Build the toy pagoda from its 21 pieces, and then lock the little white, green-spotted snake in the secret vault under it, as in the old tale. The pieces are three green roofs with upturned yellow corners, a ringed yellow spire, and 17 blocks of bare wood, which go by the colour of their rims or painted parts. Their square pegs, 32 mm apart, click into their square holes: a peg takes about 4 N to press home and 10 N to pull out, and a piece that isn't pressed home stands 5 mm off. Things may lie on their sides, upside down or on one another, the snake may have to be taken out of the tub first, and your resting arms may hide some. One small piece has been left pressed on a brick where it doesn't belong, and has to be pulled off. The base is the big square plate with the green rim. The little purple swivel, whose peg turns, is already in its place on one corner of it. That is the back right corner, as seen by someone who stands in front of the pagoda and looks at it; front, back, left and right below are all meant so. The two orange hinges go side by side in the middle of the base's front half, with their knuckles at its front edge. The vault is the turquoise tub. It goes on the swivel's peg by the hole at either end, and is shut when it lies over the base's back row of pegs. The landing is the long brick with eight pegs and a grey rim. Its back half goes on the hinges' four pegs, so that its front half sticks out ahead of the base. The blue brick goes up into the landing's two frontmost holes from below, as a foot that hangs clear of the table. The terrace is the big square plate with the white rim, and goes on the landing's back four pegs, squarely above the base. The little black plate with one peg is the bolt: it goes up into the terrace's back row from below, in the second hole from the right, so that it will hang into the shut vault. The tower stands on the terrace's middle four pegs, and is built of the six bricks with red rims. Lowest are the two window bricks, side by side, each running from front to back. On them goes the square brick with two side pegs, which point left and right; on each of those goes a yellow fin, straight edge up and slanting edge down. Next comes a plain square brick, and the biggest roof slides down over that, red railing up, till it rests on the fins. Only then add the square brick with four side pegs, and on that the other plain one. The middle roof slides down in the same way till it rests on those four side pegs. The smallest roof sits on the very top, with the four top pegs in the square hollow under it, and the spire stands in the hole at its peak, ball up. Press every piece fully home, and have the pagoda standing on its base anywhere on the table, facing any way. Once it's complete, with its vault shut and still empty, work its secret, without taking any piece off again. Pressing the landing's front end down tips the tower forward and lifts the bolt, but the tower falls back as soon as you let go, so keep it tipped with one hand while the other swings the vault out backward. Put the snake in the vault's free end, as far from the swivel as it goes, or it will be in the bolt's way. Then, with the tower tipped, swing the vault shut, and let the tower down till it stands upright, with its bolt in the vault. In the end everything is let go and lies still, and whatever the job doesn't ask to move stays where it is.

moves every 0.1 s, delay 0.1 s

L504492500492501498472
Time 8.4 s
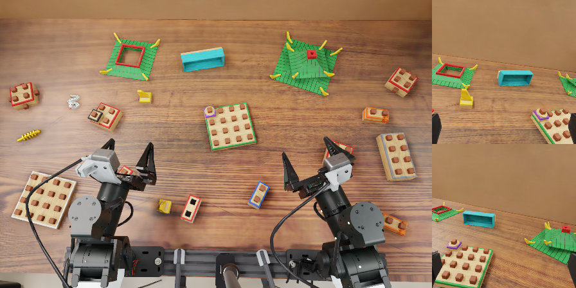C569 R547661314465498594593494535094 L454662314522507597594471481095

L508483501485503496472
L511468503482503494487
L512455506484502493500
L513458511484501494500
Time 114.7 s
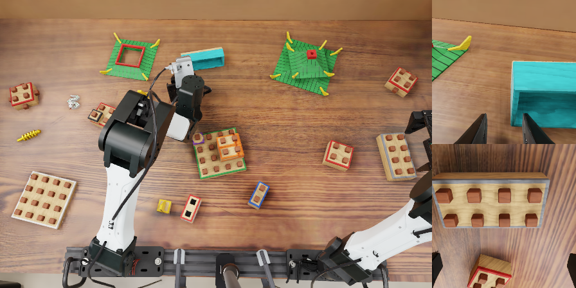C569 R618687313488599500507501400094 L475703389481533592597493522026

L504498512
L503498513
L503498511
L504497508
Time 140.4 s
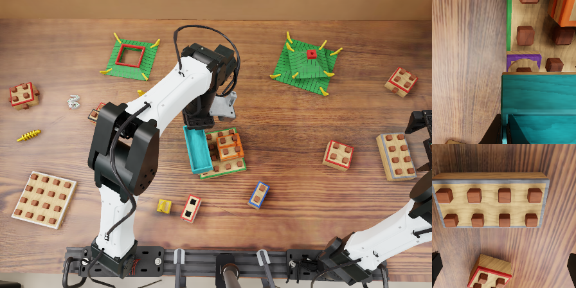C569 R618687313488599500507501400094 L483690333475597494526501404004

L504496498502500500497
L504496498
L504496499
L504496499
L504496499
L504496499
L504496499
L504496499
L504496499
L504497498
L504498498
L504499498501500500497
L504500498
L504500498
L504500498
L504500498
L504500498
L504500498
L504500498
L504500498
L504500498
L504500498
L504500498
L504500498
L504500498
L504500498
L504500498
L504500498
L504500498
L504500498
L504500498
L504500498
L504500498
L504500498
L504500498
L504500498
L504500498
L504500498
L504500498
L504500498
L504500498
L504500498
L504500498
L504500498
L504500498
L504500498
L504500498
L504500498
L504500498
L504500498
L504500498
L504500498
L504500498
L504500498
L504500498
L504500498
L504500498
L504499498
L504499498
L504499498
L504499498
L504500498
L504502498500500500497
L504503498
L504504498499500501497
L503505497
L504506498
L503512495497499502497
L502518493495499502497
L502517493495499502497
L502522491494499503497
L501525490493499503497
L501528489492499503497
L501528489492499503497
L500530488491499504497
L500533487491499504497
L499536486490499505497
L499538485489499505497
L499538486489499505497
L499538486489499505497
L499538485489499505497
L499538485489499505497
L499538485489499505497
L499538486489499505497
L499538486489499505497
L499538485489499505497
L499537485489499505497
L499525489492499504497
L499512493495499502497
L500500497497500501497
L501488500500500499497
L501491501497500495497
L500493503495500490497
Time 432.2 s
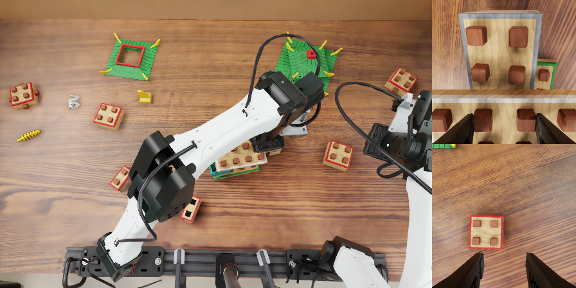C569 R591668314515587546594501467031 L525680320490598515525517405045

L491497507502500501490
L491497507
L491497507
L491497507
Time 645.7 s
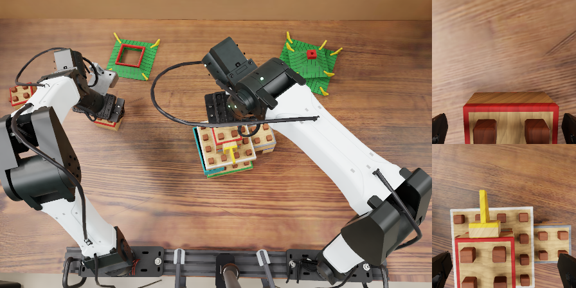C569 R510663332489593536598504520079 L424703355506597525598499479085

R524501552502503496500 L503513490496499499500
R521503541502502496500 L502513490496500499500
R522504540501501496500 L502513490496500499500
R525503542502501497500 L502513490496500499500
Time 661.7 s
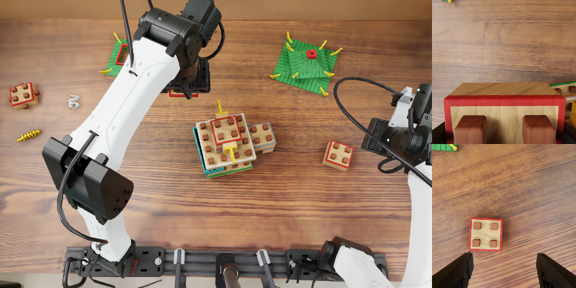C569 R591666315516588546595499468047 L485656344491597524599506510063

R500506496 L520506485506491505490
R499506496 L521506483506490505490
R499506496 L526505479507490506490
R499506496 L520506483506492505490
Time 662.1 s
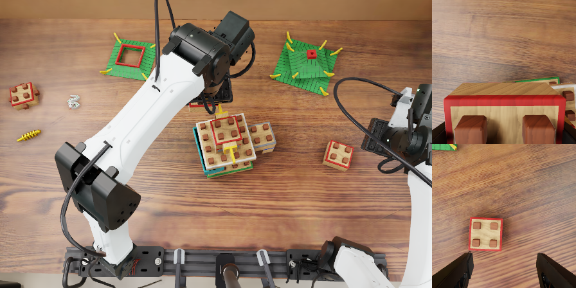C569 R591666315516588545595499468047 L495655338489595529599506516063

R499506496 L515506483504491507490
R499506496 L512507483503491508490
R499505496 L514507485503492509490
R500503498 L518507490504494507490
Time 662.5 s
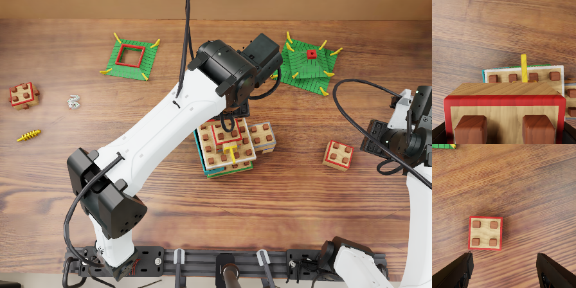C569 R591668314516588545595499468047 L501654330485594530597508522063

L514510494503494508490
L509513496503495508490
L508513498503496507490
L507513498503497508490
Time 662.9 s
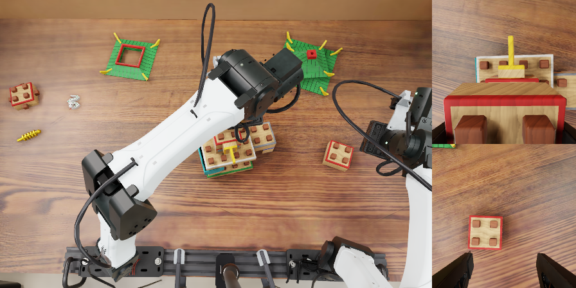C569 R591668314516588545595499468047 L506654326483593532596509526063

L506514499502497508490
L506514499502498508490
L506514499502498508490
L506513499502499508490
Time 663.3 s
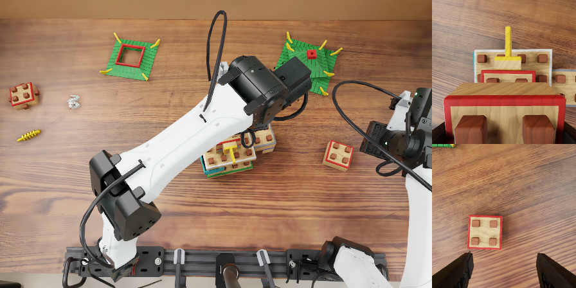C569 R591668314516588545595499467047 L508655323481593531595510528063

L504512501503499507490
L502511504502500507490
L500511504502500507490
L500511505502500507490
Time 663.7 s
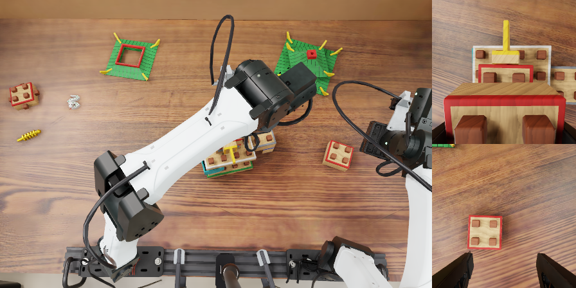C569 R591668314516588545595499467047 L509655322480593532595511529063

L500511505502500507490
L501511504502500507490
L501511504502501507490
L501511504501501507490
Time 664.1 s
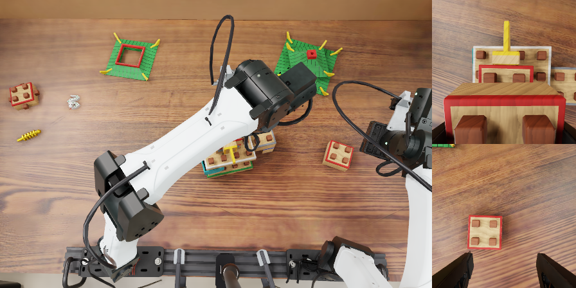C569 R591668314516588545595499467047 L509655322480592532595511530063

L500511504501501507490
L501511504501501507490
L501511504501501507490
L501511504501501507490
L501511504501501507490
L501511504501501507490
L501510504501501506490
L500505502501500503490
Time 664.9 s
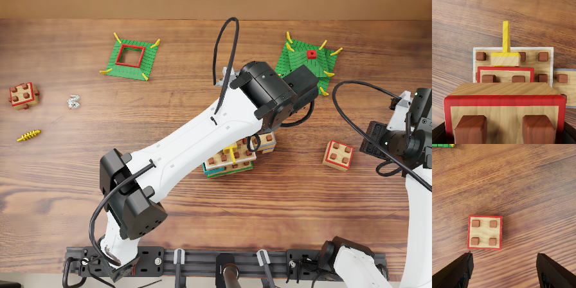C569 R591668314516588545595499467047 L509657323476592532595514529063

L499501501
hold
hold
L498503502501501500490
L497506503
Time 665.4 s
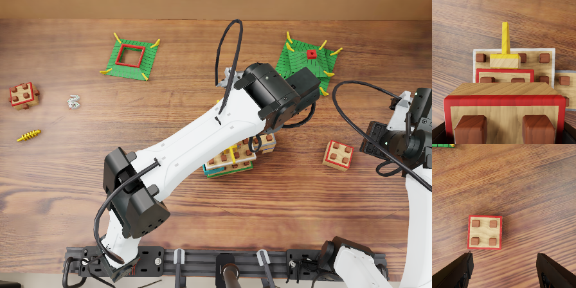C569 R591668314516588545595499467047 L509658323475591533594515529063

L495508502501501500490
L493508500
L492505499
L492499498
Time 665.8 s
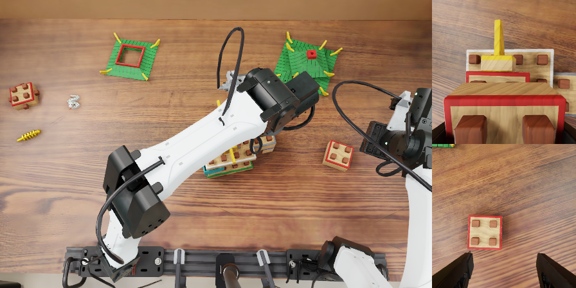C569 R591668314516588545595499467047 L510663324475591533594515529063

L493495498
L493495499
L494494499
L494495499
L494495499
L494495499
L494495499
L494494499
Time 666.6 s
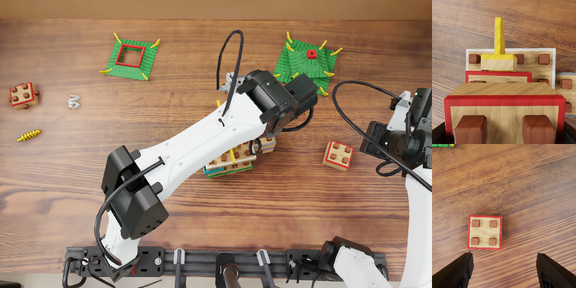C569 R591668314516588545595499467047 L510663324475591534594515529063

L494495499
L495496500
L496498500
L497499501
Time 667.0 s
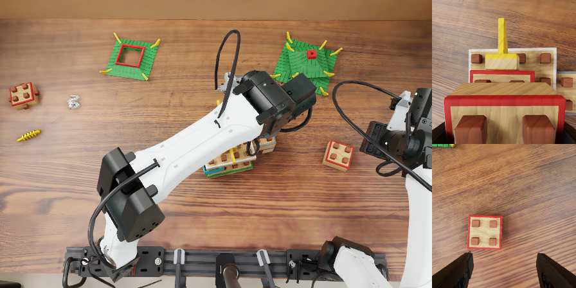C569 R591668314516588545595499467047 L509662324476591534595515528063

L497499501
L497499501
L497499501
L497499501
L497499501
L497499501
L498498500
L499498500
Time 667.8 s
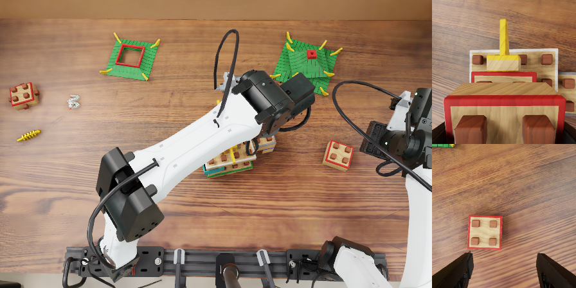C569 R591668314516588545595499467047 L509662324476591534595515528063

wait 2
L499500500
L499501501
L498502502
L498503502
L498502501
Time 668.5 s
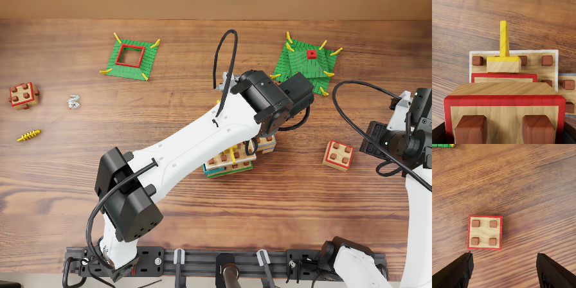C569 R591668314516588545595499467047 L508662324476591534595515528063

hold
hold
hold
L498500501
L497501502
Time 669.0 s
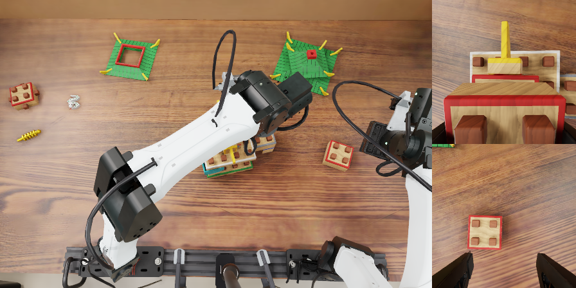C569 R591668314516588545595499467047 L508663324476591534595515528063

L496501502
L496501502
L496501502
L497501501
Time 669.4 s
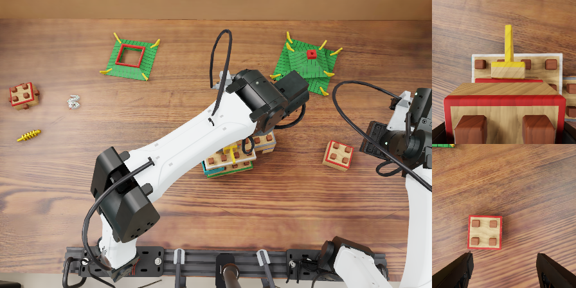C569 R591668314516588545595499467047 L507663325476591534595514528063

L497502502
L496502502500499501490
L496502502
L496501502
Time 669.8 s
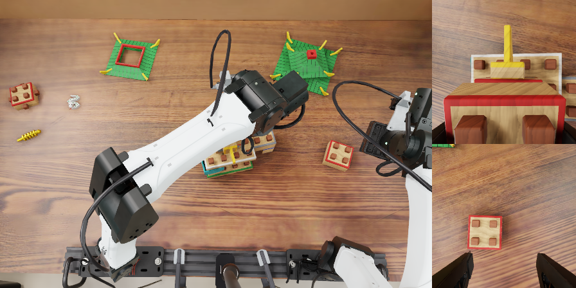C569 R591668314516588545595499467047 L507663325477591535595514528063

L496501502
L496501502
L496501502
L496501502
L496501502
L496501502
L496501502
L497501502
L497500502
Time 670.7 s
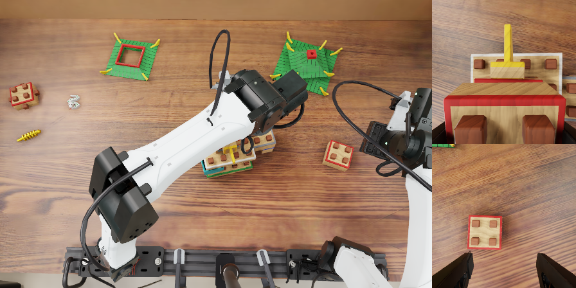C569 R591668314516588545595499467047 L507663325477591534595514528063

L498500501
L498500502
L498500502
L498500502
L498500502
L498500502
L498500502
L498500502
L498500502
L498500502
L498500502
L499500501
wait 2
L499501501499500498490
L498502501498501495490
L497504500495501493490
L497504500494501491490
L500505498493501490490
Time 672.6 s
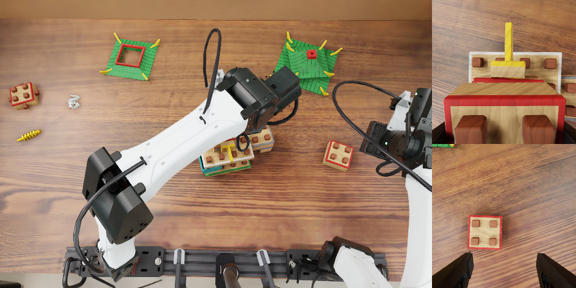C569 R591668314516588545595499467047 L505664326480593532595510529063

L502506496492502490490
L503506495491502491490
L504507494491503491490
L504507493492503492490
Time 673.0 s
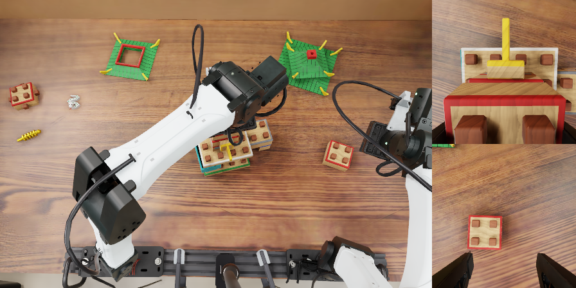C569 R591668314516588545595499467047 L504665327488596527596504529063

L504508492493503494490
L504509492493502497490
L504510491493502498490
L505515490492502500490
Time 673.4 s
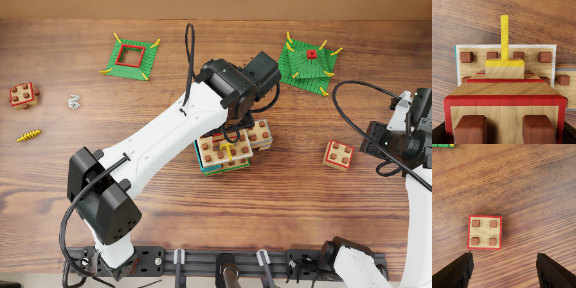C569 R591668314516588545595499467047 L504665327493597524596500529063

L504520488491502501490
L504524487489502502490
L503529485487502503490
L503528485488502502490
L503532484486502503490
L502535483485502504490
L502538482484502504490
L502540481483502505490
L501543480482502505490
L501545479482502506490
L501546478481502506490
L502545479482502506490
L502544479482502505490
L502544479482502505490
L502544479482502505490
L502544479482502506490
L502544479482502506490
L502544479482502505490
L502544479482502505490
L502546478481502506490
L501549477480502506490
L501551476479502507490
L501553475478502507490
L501553475478502506490
L502552475478502505490
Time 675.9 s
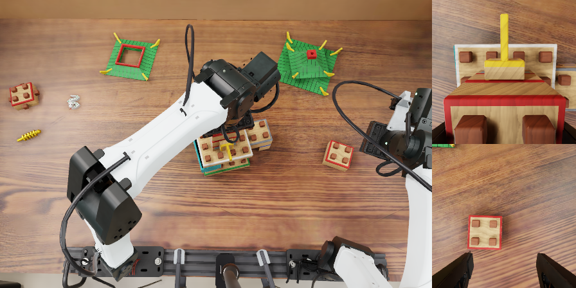C569 R591668314516588545595499467047 L504666327493597524596500529063

L502551475478503504490
L502550475478503503490
L502549474479503504490
L502549475479503505490
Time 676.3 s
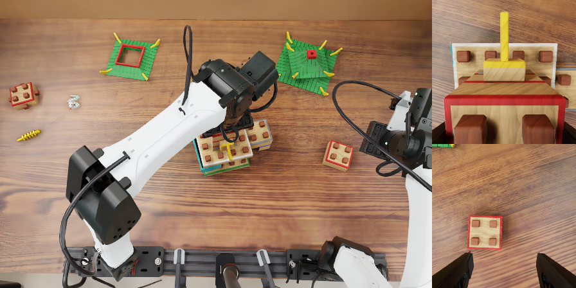C569 R591668314516588545595499467047 L504667327495597522596499529063

L502549475479503505490
L502549475479503505490
L502549475479503505490
L502549475479503505490
L502549475479503505490
L502549475479503505490
R499494511499499500500 L501537481484502504490
R499488523499497501500 L501525488490502503490
R498482536499495501500 L501517492493501502490
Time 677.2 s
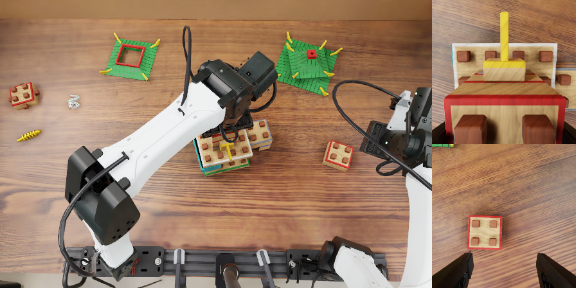C569 R591668315516588544595499467047 L504667327495597522596498529063

R495479542499493500500 L500510495496501501490
R493480541499492500500 L499504498499500501490
R492484542499492500500 L499505498498500501518
R490486544500492500500 L499505497498500501518
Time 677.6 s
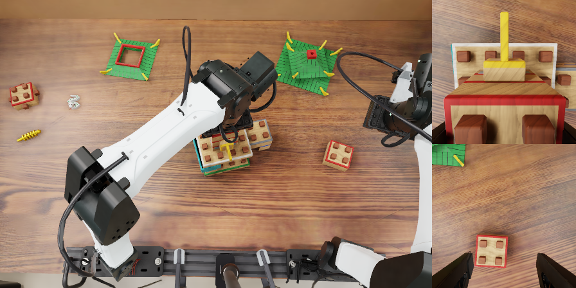C569 R592663327514589543596499471047 L504667327495597523596498529064

R488488545499491500500 L499505497498500501515
R487492545499491500500 L506500493498502498500
R486494546499490500500 L510495491498503497500
R484497545498490500500 L511492490498503497500
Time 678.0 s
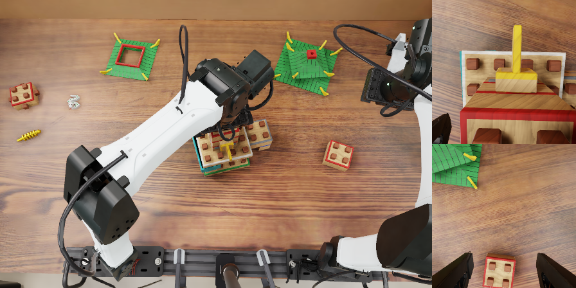C569 R591660342511590543597499477047 L502667329492597524595500531080

R481500545498490500500 L511483488498503497500
R480503545499490500500 L512473486498503496500
R479505544499490500500 L515467488499503495500
R477509542498490501500 L514466497500502494500
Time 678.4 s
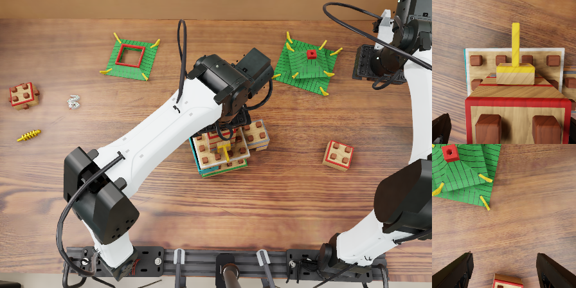C569 R588661356508591541599499485047 L500663327490597522595503531080

R476511541498490501500 L511468502500502494500
R474513540499490501500 L509473507499502494500
R473516538499490500500 L502490518497502495500
R472518535498491500500 L497505526496502495500
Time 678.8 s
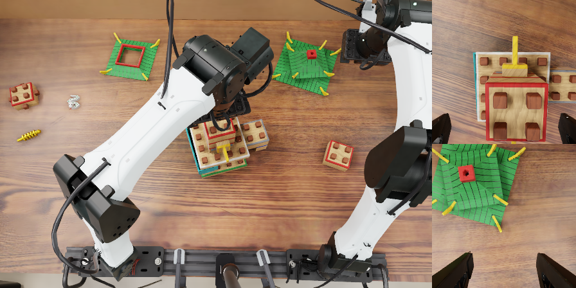C569 R583665369504591540600499492047 L498651329492596525595500532080

R472521534498491500500 L493514529494503496500
R478516525498492501500 L503513520494505495500
R480519520498493501500 L504512520495507494500
R480520521499493500500 L502511522496507492500
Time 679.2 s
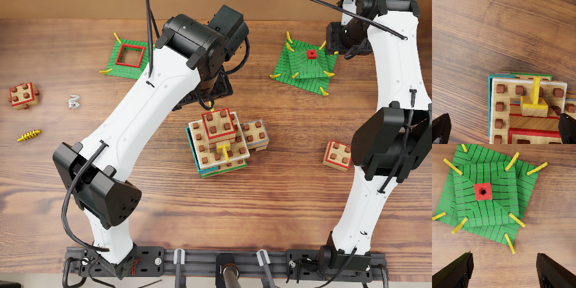C569 R578671379502592538600499498047 L489653338488597523593503536080

R477525523500493500500 L496512527496506492500
R479522518499493500500 L502511519496506492500
R485521514499495500500 L503512519496507492515
R489518513500496501500 L500513520496507492515
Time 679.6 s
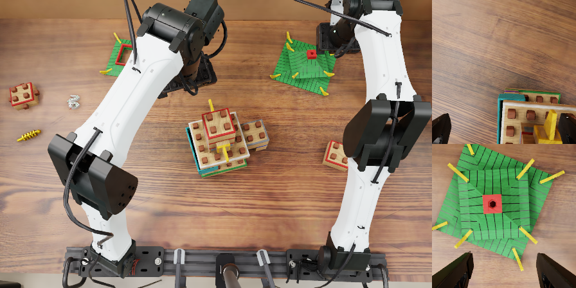C569 R574677384500593537600499502047 L482655346489597522593502537084

R491521513501497501500 L493515525496506492507
R491519510500497501500 L500512520497506492500
R491517503498497500500 L501511519498507492500
R491517500497497500500 L498510521499507491500
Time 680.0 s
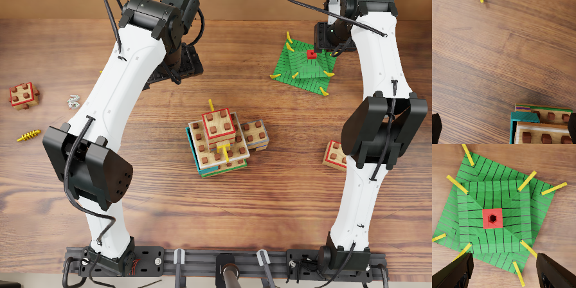C569 R574679388500592540600499502047 L473658353489597521593503538094

R491516500497497500500 L491513524498506491500
R491515499496497500500 L498513519497506492500
R491514500497497500500 L499513519498507492500
R491513500497497500500 L497511520500507491500
